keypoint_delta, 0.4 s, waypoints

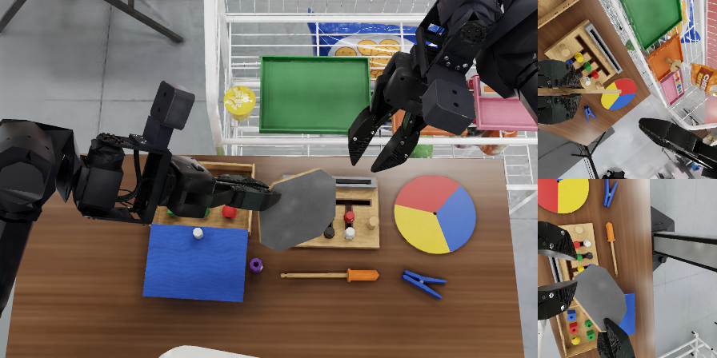R 135 824 289, -35 84 -42, -93 -28 22, 28. L 5 859 251, 81 58 8, 49 -60 -63, 6. Camera 1070, 0 95 31, 100 0 0

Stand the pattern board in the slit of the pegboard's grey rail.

R476483486530518537535524511 L491501502488517501511484508
